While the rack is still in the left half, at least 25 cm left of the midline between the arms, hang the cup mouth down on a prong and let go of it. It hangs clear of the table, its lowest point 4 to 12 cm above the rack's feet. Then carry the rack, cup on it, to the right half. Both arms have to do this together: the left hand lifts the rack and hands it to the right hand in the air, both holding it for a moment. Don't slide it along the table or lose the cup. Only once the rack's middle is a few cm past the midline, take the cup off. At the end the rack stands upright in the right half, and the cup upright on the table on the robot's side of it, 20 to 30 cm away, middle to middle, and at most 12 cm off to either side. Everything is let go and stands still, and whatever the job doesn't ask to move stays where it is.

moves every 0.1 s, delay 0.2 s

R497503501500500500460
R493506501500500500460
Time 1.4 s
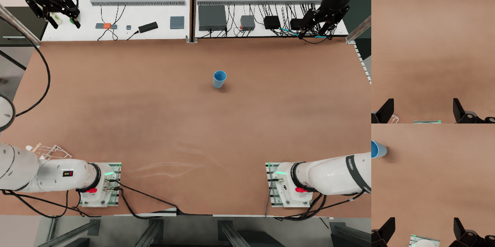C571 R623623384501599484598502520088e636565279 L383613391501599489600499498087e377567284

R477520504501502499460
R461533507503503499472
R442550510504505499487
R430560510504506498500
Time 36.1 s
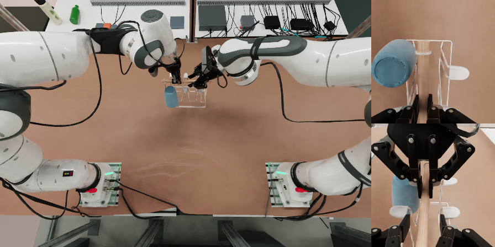C571 R501673368423564501502500600049e618573293 L490672368517599500502500600015e390572293

L498501500
hold
hold
hold
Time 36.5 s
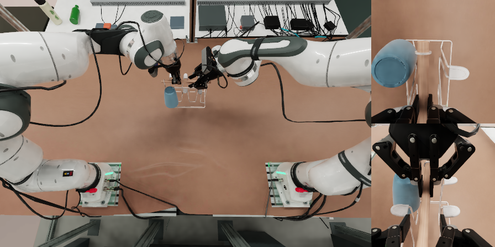C571 R502673368424564501502500600049e618573292 L489672368517599499502500600015e390572292

hold
hold
R499500499500500500460
R498501498500500500460
R497501498500500500460
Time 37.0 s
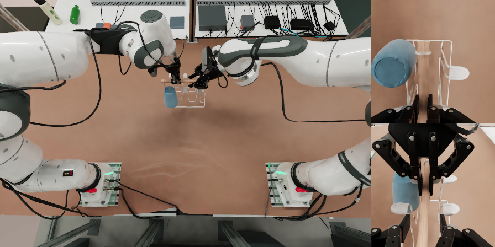C571 R502673369424565501502500600047e619573292 L489672368517599500502500600015e390572292

R497501498500500500469
R497501498500500500483
R497501499500500500484
R497501499500500500484
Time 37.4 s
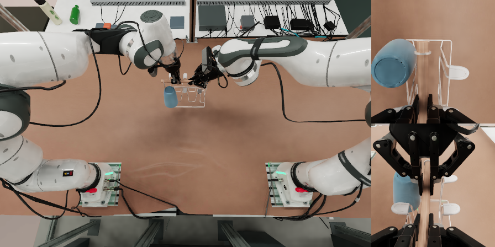C571 R502673368424565501502500600016e618573292 L489672368517599500502500600015e390572292

R497501499
R497501499
R497501499
R497501499
R497500499
R497500499
R497500500
R498500500
R498500500 L502499500
R498500500 L502498500500499499540
R498500500 L502497500500499499540
L502488500500499499540
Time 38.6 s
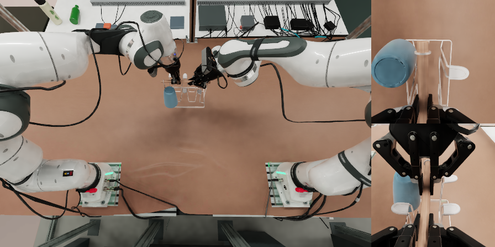C571 R502673368424565501502500600016e618573292 L489672368516599500502500600015e390572292

R500499502 L500480499500500500540
R508497506 L498478498499500501540
R514496508 L495478496498500502530
R532496506 L495487494498506503517
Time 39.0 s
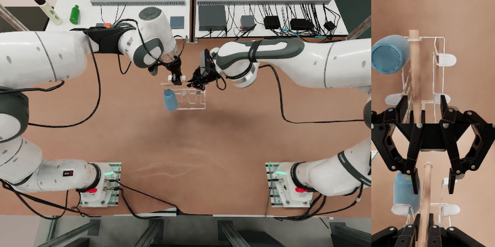C571 R500674366424565500501501600016e618573292 L491667369519598502501497600066e390571290

R548495502 L497495493498511503500
R570494497 L509503488498527503500
R585490492 L520506484498540504500
R593488489 L534508481499553505500
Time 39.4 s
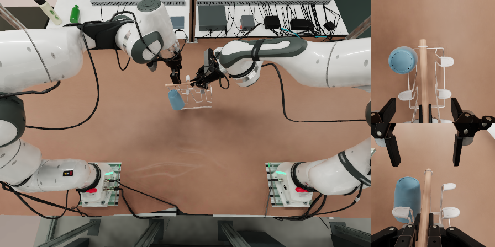C571 R509677369425566501502502600016e621572290 L491661368518598502512496599083e391571289

R594488487 L546511481500560505500
R581495486502500503490 L554514482500565505500
R568503486502500503490 L557517484499566505500
R546513487502500503490 L555519486499564505500
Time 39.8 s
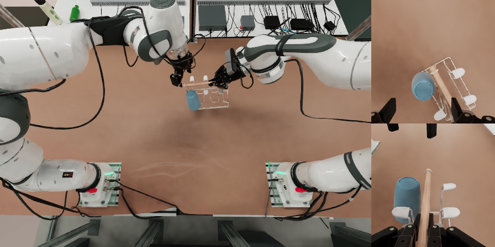C571 R535677368425566500502502600016e627567282 L501659359513599497564494576083e395574293

R529521490501500503490 L553519489499561505500
R513523493501499504490 L543520493499550505500
R505523496501499504490 L535519497499540505500
R501520500502500504490 L521520503499525505500
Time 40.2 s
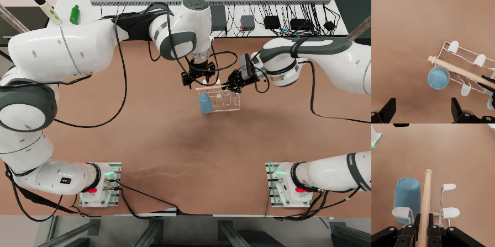C571 R547683365426567501502502600016e629565279 L516659352506600494598495521083e404583302

R500523500501500503490 L510521507499515504500
R500522498 L502530510500507504500
R499522497 L498539511500503504500
R497520495 L497555510500501505500
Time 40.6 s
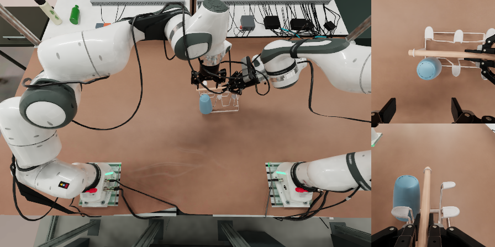C571 R548686366424565502503500600016e630566281 L523659350505600492600495499083e411589305

R496517495 L498569509500500504500
R496514495 L499580507501500504500
R496510496 L499585505501501503500
R495508497 L499580503501501504500
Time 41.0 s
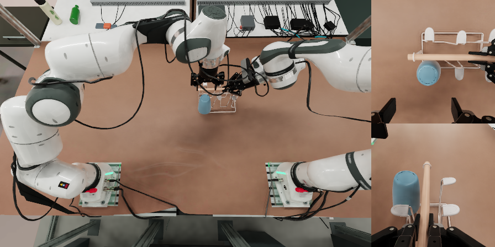C571 R548689365425566501503501600016e630566282 L522670352504600491600496499083e412592307

R500500500500500500490 L500500500500500500500
L500500500
L499491501
L494502499
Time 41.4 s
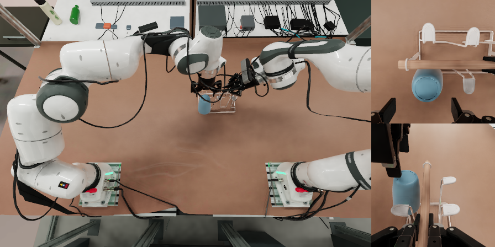C571 R548689365425566501503501600016e630566283 L524679353506599491600494499083e412594309

L492512497498500503500
L492517496497500503500
L491518496497500504500
L491518496497500504500
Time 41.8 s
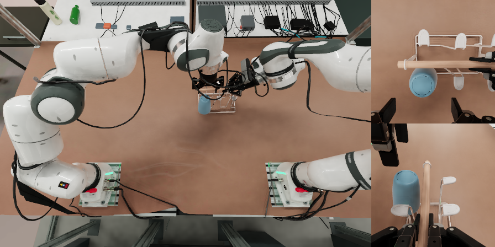C571 R548689365425566501503501600016e630566283 L524675353507600493600493499083e412593308

L493517497498500503500
L497512498
L500508499
L502503500
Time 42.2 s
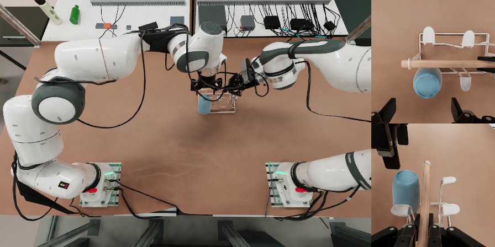C571 R548689365425566501503501600016e630566283 L522679352504600492600496499083e412593308

L502500501
L502498501
L502498502
L502498502
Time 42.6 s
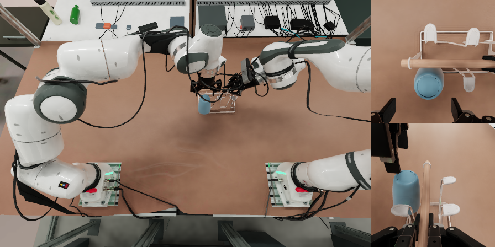C571 R548689365425566501503501600016e630566283 L522680352503600491600496499083e412594309

R500499500 L502498502500500499495
R500498500500500501490 L502498501500500500495
R500494500500501502490 L503498502501500501495
R500491501499502503490 L503499502501500503500
R500490501499502504490 L504500502501501503500
R500489501499502504490 L505502503501501503500
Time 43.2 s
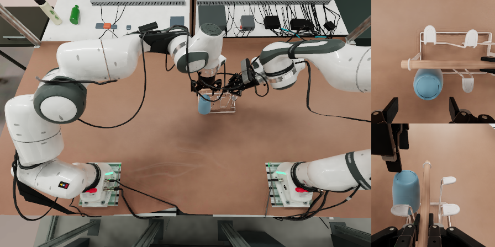C571 R549689365425566501503501600016e630566283 L522679353504600491600496499077e412594309

R499491501499502504490 L505503505501500503500
R499494501499502504490 L503505506501500503500
R499497500499502504490 L501504505502500503500
R499500500499502504490 L500504505502501502500
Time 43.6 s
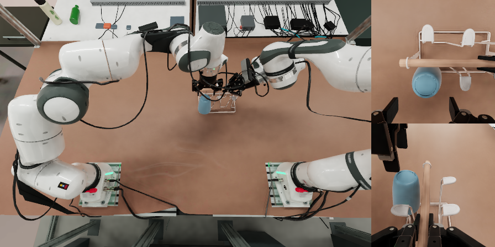C571 R549689366424566501503501600016e630566283 L523679353503599490600497499077e413595309

R499502500499502504490 L499503504502501502500
R499503500500501504490 L499503504502501502500
R499504500500501504490 L499503504502501502500
R498504500500501503490 L500502503
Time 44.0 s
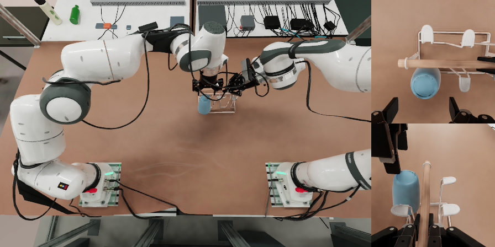C571 R549689366424565502504502600016e630566283 L523679353503600491600497499077e414596309

R498504500500500503490 L500502502
R498503500500500503490 L500501501
R498503500500500503490
R498503500500500503490
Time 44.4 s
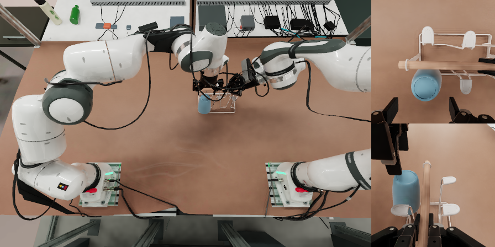C571 R549689366424565502504502600016e630567283 L524680354501600492600499498077e415596309

R498503500
R499502500
hold
hold
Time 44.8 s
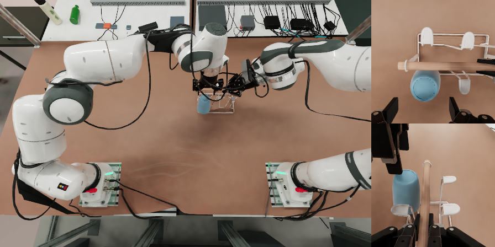C571 R548690366423563502504502600016e630567284 L523680354501600492600499498077e415596309

hold
hold
L500501500500500500505
L500502500500500500505
L500506500500500500505
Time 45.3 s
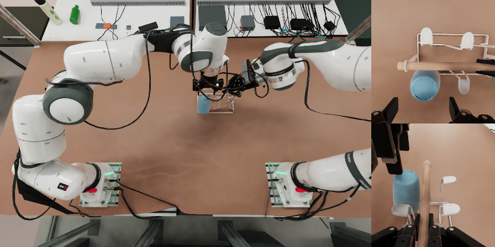C571 R548690366422563502504502600016e630567284 L523680354501600492600499498078e415596309

L500509500499501500500
L500510500
L500510500
L501513500
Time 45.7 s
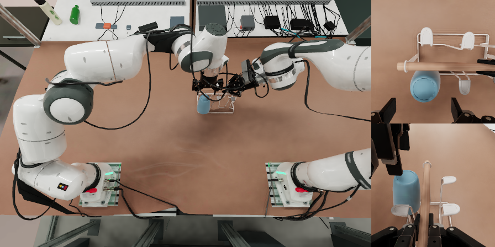C571 R548690366422563502504502600016e630567284 L523681354501600491600499498083e415597309

L502517501
L502526501
L503534500
L504535499
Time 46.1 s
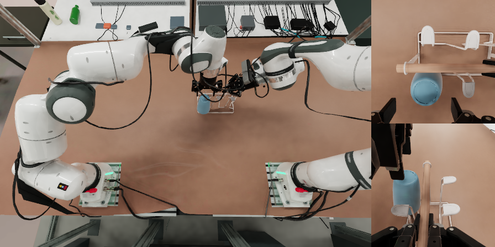C571 R548690366422563502504502600016e630567284 L523685354500600490600500498083e416599310

L504532498
L504521498
L503512499
L503505500
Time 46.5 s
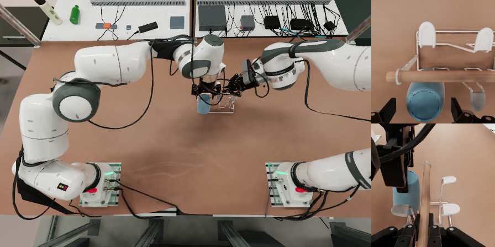C571 R549690366422563502504502600016e630567284 L523694354500599490600500497083e416601312

L502502500
L502501500
L502501500
L502501500
hold
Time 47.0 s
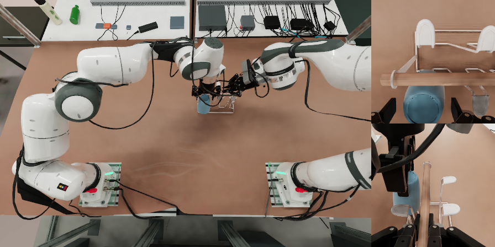C571 R549690366422563502504502600016e630567284 L523695354501599490600499497083e417602312

hold
L498499499
L497498500
L497497500
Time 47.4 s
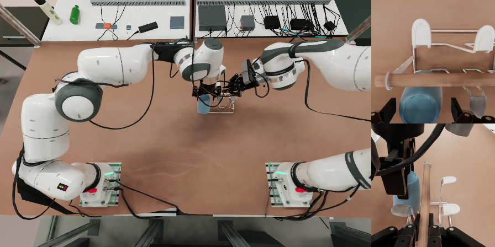C571 R549690366422563502504502600016e630567284 L524696354502600490600498497083e417602312

L497497501
L498497500
L499498500
hold
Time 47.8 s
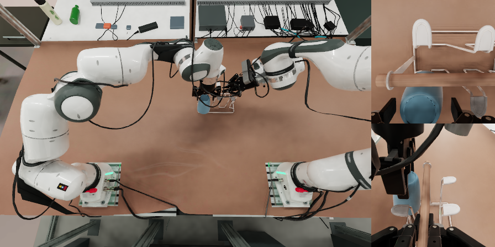C571 R548690366422563502504502600016e630567284 L524696354501600491600498497083e416601312

hold
hold
hold
hold
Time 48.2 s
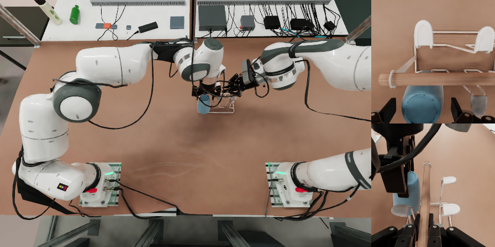C571 R548690366422563502504502600016e630567284 L523695354501600492600499497083e417600310

hold
Le508494489
Le515487478
L501499498e522482467
L501495498e526481461
L501493498e527483458
L501495498
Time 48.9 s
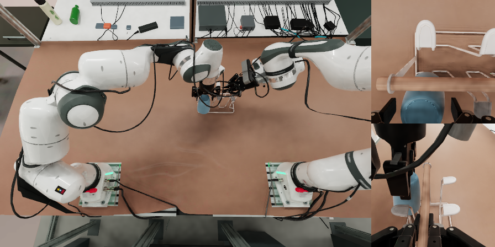C571 R548690366422563502504502600016e630567284 L523697354501600491600499499083e421598305

hold
L500505500
L499507501
L500505502
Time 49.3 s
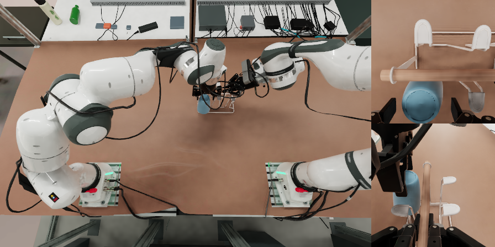C571 R548690366422563502504502600016e630567284 L524694353500600493600500497083e426594297

L502501501
L504499500
L505499499
L504499499
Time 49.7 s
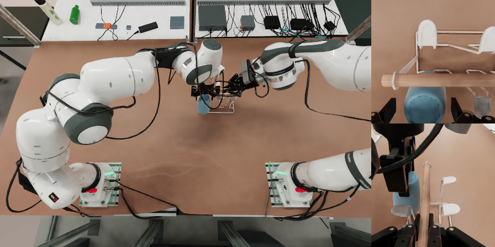C571 R548690366422563502504502600016e630567284 L522696354501600491600499498083e426594297

L504499499
L504499500
L503499500
hold
hold
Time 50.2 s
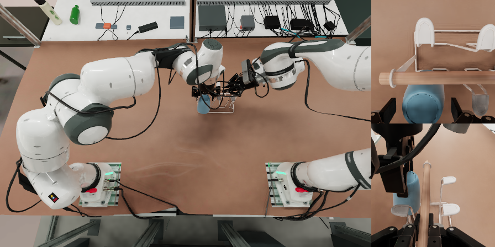C571 R548690366422563502504502600016e630567284 L523695353502600491600498497083e426594297

L499501501
L499502501
L499502501
hold
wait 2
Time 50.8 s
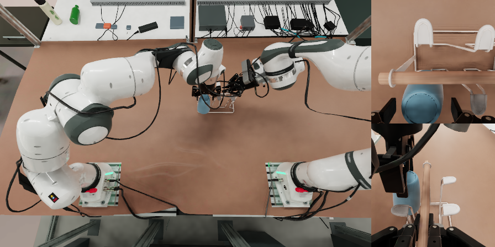C571 R548690366422563502504502600016e630567284 L523695354502600491600498497083e426594297

hold
hold
hold
R500499499500500500540 L499499500500500501460
R500499499500500500540 L498499500500500501460
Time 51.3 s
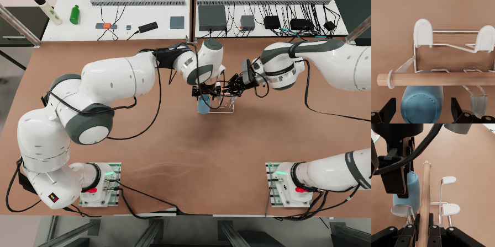C571 R548690366422563502504502600016e630567284 L524696354501600491600498497083e426594297

R506494499500500500540 L498499500500500500460
R512490498500500500528 L499499501500500500460
R523483496500500500517 L499490500500500500460
R534477494499499500505 L499481500500500500460
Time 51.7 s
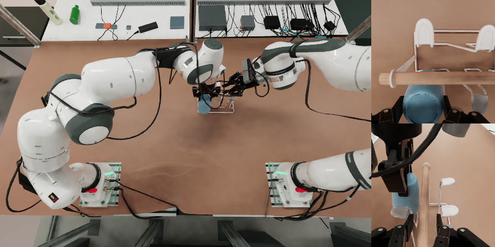C571 R549688367422563503505501600051e630566282 L523695354501600491600499497061e426594297

R534469487493500502500 L499461501500500500460
R531463481487502505500 L499445502
R516460473476507509500 L498428501
R504460468467510512500 L497417500
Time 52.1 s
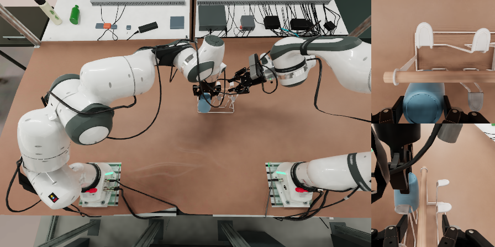C571 R556679367421561503508506600056e632564275 L524689355500600491600499497061e426594296

R494463465460512514500 L497415499
R489465466457513515500 L497418498
R486466468455515516500 L498434497501499497490
R484464471455517517500 L498449496501499494490
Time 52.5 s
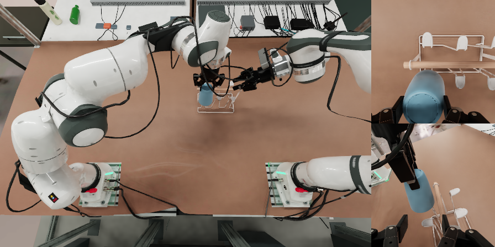C571 R555666358414550493517542589056e633562268 L523665356500600491600500497061e425591295

R483462473455518518500 L497470493501498486490
R490472481468513514500 L492485492500498486490
R490471480468513514500 L484493490501498477490
R488467480466515515500 L477497484502498471490
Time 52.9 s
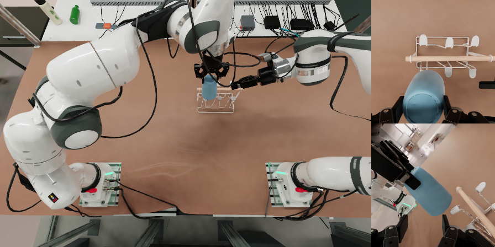C571 R549656350406533489521579558056e633562264 L527653355510599492599489498061e420586292

R491474484473512512500 L472499483503497473490
R490472481471513513500 L461501477504495468490
R490471482472512513500 L460501472505495465490
R493477486479509510500 L460503476506495472490
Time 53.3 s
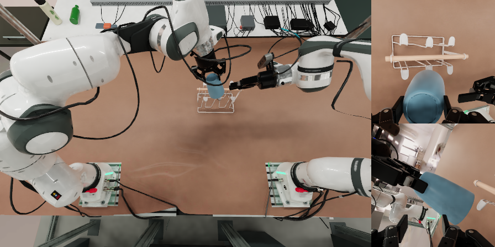C571 R545648345402520493517594529056e633561258 L528651354541591490591459501061e409575285

R494478486480509510500 L457507478507494475490
R497483492487507508500 L462506482507494480490
R499485494490506507500 L468504483507495477490
R501490497495504505500 L469504487507494480490
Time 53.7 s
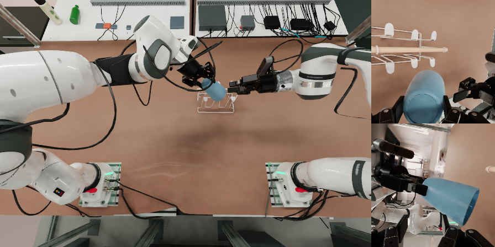C571 R542643341401511498511599506056e633561252 L523650348570571493572430503061e398567275

R501490498495504505500 L468505486506494477490
R500492500497503505500 L469504489506494480490
R500493500498502504500 L467503487506494473490
R500494501499502504500 L466501484505494465490
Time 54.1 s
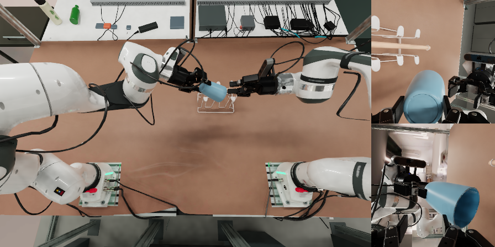C571 R542641340400510500510600500056e633561249 L521650345587549499550413504061e394565270

R501494501499502504500 L467501486505494463490
R501494501500502504500 L467504489505493467490
R501494501500501504500 L472507493504494478490
R501495500500501503500 L480509495502496487490
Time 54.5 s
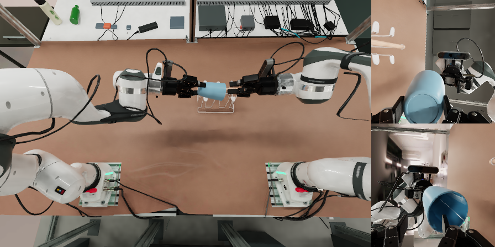C571 R542641340400509501509600499056e633561248 L516647342599511504511401502061e392564270

R493497501 L486511496501497495490
R486500501 L489511497
R471502500 L490512496
R458506501 L490512496
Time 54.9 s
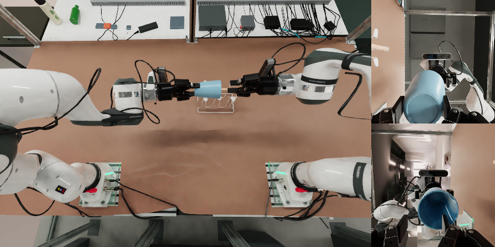C571 R541639340400506502506600498056e633561248 L514646342600498506498400500061e392565272

R452509503 L490513495
R450511505502499498500 L490512495
R460512508502499498500 L493508496
R471512511 L496503497
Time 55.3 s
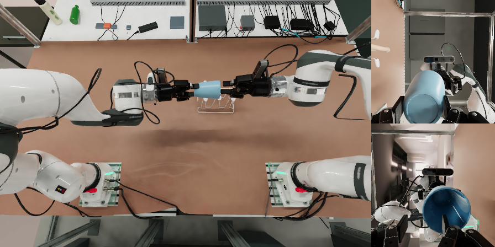C571 R530638337400505502505600498056e633561249 L512649342600499507499400500061e392565272

R481512513 L498498498
R488511512 L499496498
R490510511 L499496499
R491509509 L499496499
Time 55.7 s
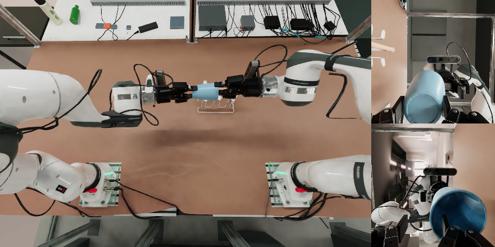C571 R525639338400505501505600497056e632561252 L512650341600500508500400500061e392565272

R491508509 L499497499
R491508509 L499498499
R492507508
R494506506
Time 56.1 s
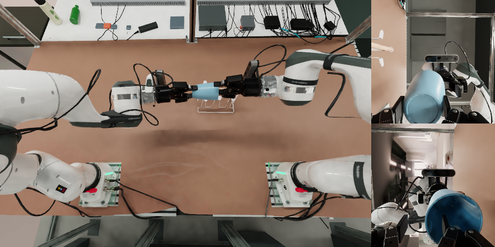C571 R525639339400506502506600498056e632561253 L512649341600499507499400500061e392565271

R497504504
R500502502
R502499501
R503498500
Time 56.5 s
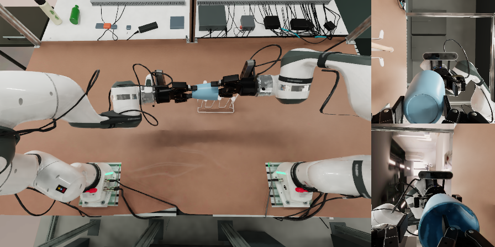C571 R522641340400506501506600499056e631561257 L511649341600500508500400499061e391564271

R503497499
R503497498
R502497497
R502497497
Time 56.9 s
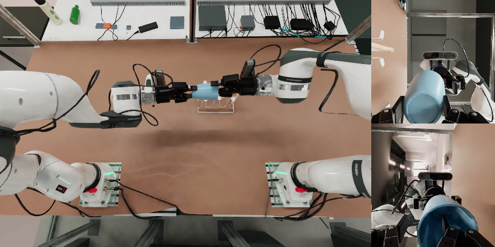C571 R523642341400506502506600499056e631561257 L511649341600500508500400499061e391564271

R502497497
R502498497
R502499497
R502500497
R502501498
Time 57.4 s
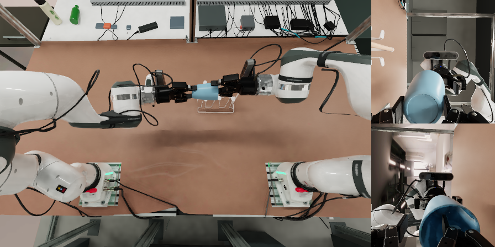C571 R523641341400506502506600500056e631561257 L511649341600500508500400500061e391564271

R502501498
hold
hold
hold
